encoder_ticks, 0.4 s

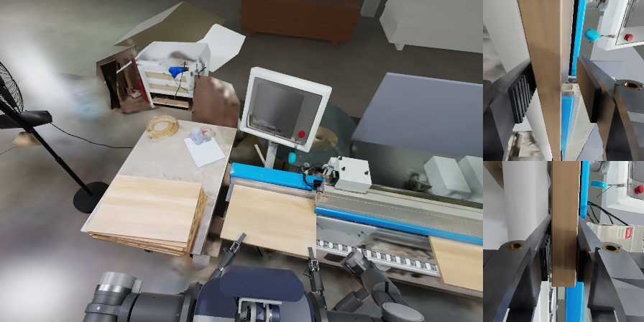R joints -57 77 -50 -84 -52 116 44, 387 -317 32, 99 11 1, -1 0 100, 15. L joints 89 84 -33 -63 135 39 123, 426 40 37, 87 -50 0, 0 1 100, 34. Camera -54 42 1288, 63 3 -78, 8 -100 2
1399,2921,1475,1096,1452,3369,2548,15,3060,3005,1669,1331,3579,2492,3453,34

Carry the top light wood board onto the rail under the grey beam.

1398,2892,1461,1095,1443,3375,2574,0,3056,3038,1674,1357,3585,2494,3463,41
